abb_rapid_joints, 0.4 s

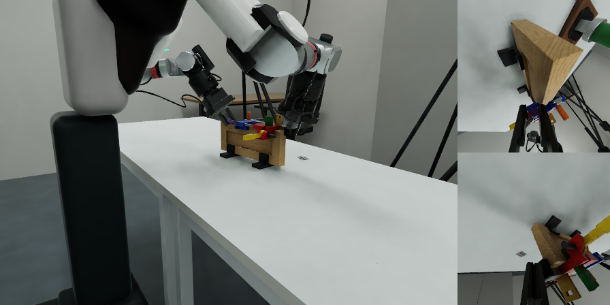R joints -46 -38 19 -88 -61 75 83, 411 -124 135, -1 36 -93, -64 72 28, 0. L joints -16 36 -17 -122 36 62 -35, 323 124 141, 47 -24 -85, 88 13 45, 14. Camera -296 -916 328, 49 83 -25, 86 -51 0
T_ROB_R: MoveAbsJ [-46.0,-38.4,19.5,-88.0,-61.4,74.8,82.6], vmax, fine, tool0;
T_ROB_R: g_MoveTo 0.0;
T_ROB_L: MoveAbsJ [-15.7,36.1,-16.5,-121.8,36.2,61.7,-35.1], vmax, fine, tool0;
T_ROB_L: g_MoveTo 13.6;

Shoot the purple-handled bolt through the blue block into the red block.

T_ROB_L: MoveAbsJ [-16.5,35.2,-17.2,-121.7,35.1,62.5,-35.8], vmax, fine, tool0;
T_ROB_L: g_MoveTo 0.0;
